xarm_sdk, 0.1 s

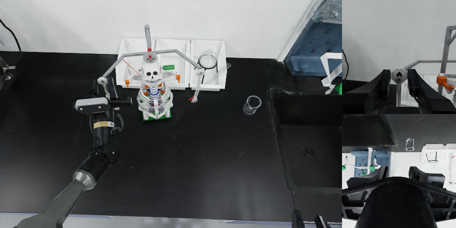R 209 -331 268, 85 -15 -50, 15 99 -3, 33. L 558 206 294, 97 15 17, 16 -99 -1, 27. Camera 170 -13 839, 47 2 -88, 4 -100 0
right.set_servo_cartesian([209.2, -331.0, 267.6, -176.0, 60.0, 174.5])
right.set_gripper_position(287)
left.set_servo_cartesian([558.3, 205.9, 294.3, -2.6, -80.4, -168.5])
left.set_gripper_position(230)

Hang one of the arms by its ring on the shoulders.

right.set_servo_cartesian([209.2, -331.2, 267.8, -175.8, 60.1, 174.7])
right.set_gripper_position(295)
left.set_servo_cartesian([550.5, 203.5, 293.4, -2.9, -80.7, -168.5])
left.set_gripper_position(0)
